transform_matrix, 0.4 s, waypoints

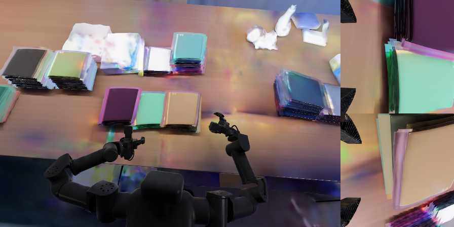R 586 -312 143, 67 33 -67, 75 -27 61, 91. L 410 237 139, 57 5 -82, 9 -100 0, 105. Camera 17 -22 1331, 45 2 -89, 7 -100 1
right matrix: -0.019 0.746 0.665 0.586 0.903 -0.273 0.332 -0.312 0.430 0.607 -0.669 0.143; gripper: 0.091
left matrix: 0.814 0.091 0.574 0.410 0.073 -0.996 0.055 0.237 0.577 -0.002 -0.817 0.139; gripper: 0.105

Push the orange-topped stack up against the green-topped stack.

right matrix: -0.010 0.745 0.667 0.583 0.903 -0.280 0.326 -0.318 0.429 0.606 -0.670 0.146; gripper: 0.105
left matrix: 0.813 0.092 0.575 0.410 0.073 -0.996 0.056 0.237 0.578 -0.003 -0.816 0.139
